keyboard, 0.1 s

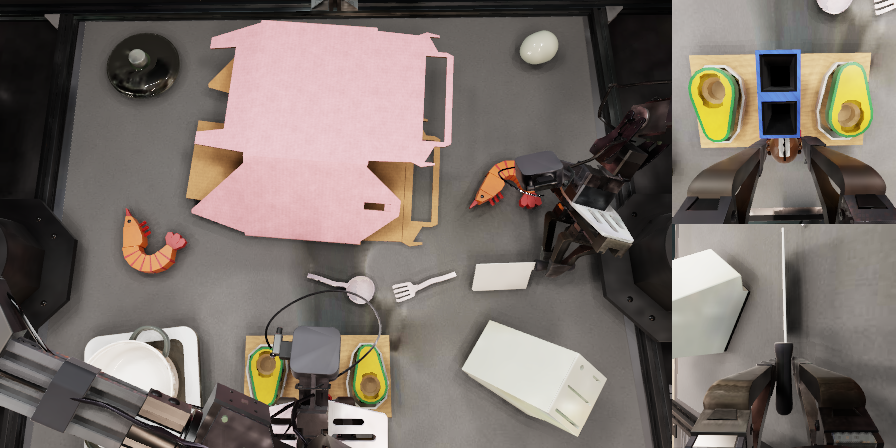R 286 669 107, -31 70 -64, -3 66 75, 11. L -29 631 -73, 1 99 17, 100 -1 -1, 29. Camera 698, -1 97 24, 100 1 0

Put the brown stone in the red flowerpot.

R> x11 L> r1 x29
